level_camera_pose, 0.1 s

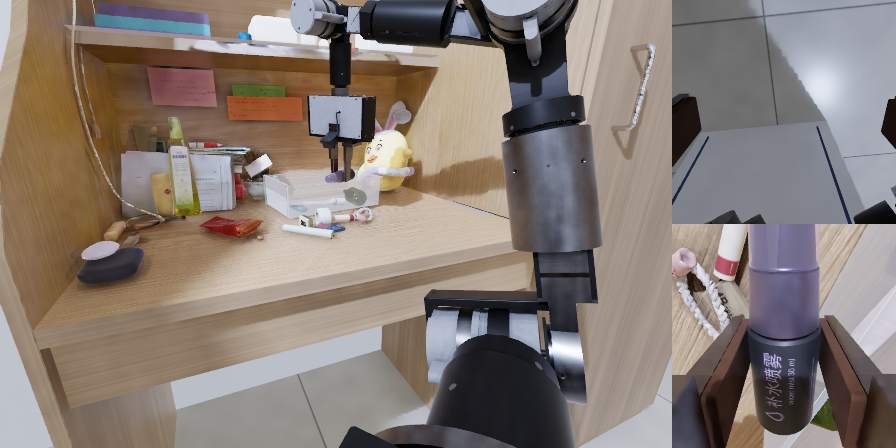R 10 113 718, 0 99 12, -80 -7 59, 26. L -355 315 -153, -3 100 -5, 28 -4 -96, 74. Base. Head -62 17. Camera 215, 0 31 95, 100 1 0
R503528430500599512420493559026 L411579212497600495528496404074 B500500500 E500500

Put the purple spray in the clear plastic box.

R503525430501599512420493559019 L411579212497600495528497404074 E501500
